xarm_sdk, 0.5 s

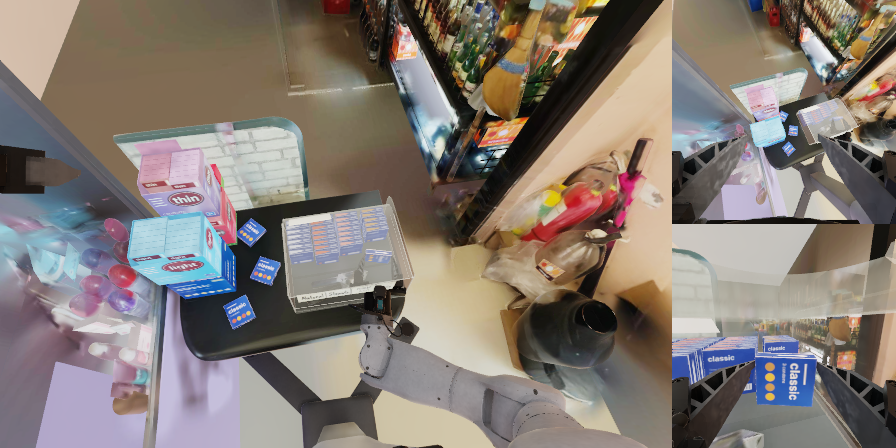R 431 -145 78, 98 -21 5, -21 -98 0, 68. L 353 286 605, 53 -18 -83, -28 -96 2, 83. Camera 115 6 868, 48 -6 -88, -12 -99 0
right.set_servo_cartesian([430.7, -145.4, 78.2, -4.8, -87.1, 172.4])
right.set_gripper_position(696)
left.set_servo_cartesian([352.8, 286.3, 604.8, 178.6, -34.1, -15.7])
left.set_gripper_position(850)

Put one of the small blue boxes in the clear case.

right.set_servo_cartesian([432.5, -145.3, 77.1, -5.1, -87.1, 172.7])
right.set_gripper_position(674)
